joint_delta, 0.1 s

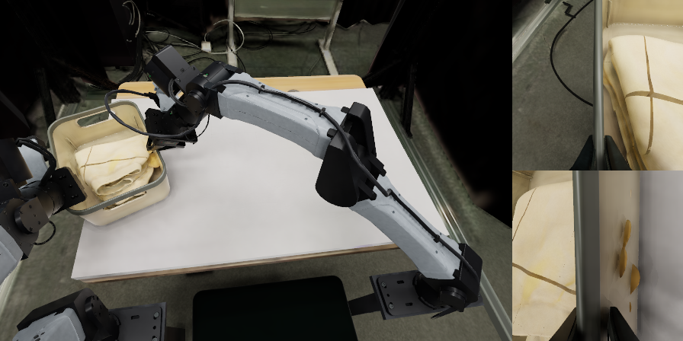R joints 52 155 150 -50 -21 42, 354 230 80, 6 65 -76, 30 -74 -61, 18. L joints 18 55 23 -14 -1 -6, 264 399 83, 66 23 -71, 39 -92 6, 7. Camera -31 75 563, 52 -11 -84, -12 -99 6

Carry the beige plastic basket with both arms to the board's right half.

R497380362551524539494 L478476567443512504493
